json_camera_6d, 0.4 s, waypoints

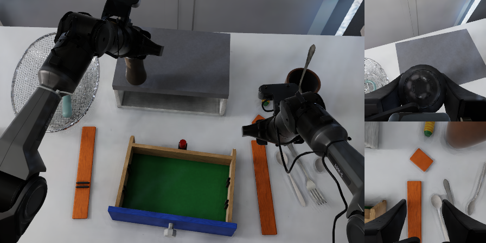R 213 34 869, 4 24 97, 100 -3 -3, 54. L -102 -169 797, 21 -16 97, 94 30 -15, 50. Camera 861, 3 -48 -87
{"right": {"position": [0.213, 0.034, 0.869], "rotation": [-0.025, -0.969, 0.245, 0.999, -0.033, -0.030], "gripper": 0.054}, "left": {"position": [-0.102, -0.169, 0.797], "rotation": [0.265, -0.941, -0.211, 0.942, 0.299, -0.152], "gripper": 0.050}}

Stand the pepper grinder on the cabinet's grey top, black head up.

{"right": {"position": [0.203, 0.051, 0.857], "rotation": [-0.020, -0.945, 0.327, 1.000, -0.016, 0.014], "gripper": 0.054}, "left": {"position": [-0.085, -0.191, 0.791], "rotation": [0.258, -0.933, -0.251, 0.943, 0.300, -0.146], "gripper": 0.010}}
